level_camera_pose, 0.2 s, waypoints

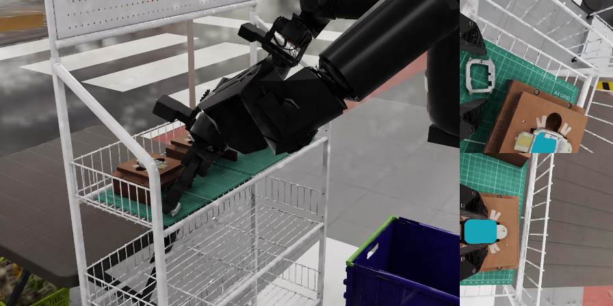R 58 510 1549, -40 89 23, 49 -1 87, 33. L -126 575 1126, -49 86 12, 23 -1 97, 59. Camera 624, 0 38 93, 100 0 0
R514627637460589523549499587033 L468644532451586512523499597059

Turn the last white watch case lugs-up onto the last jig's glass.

R515629637461589523549499587029 L469645531451587512524500597060
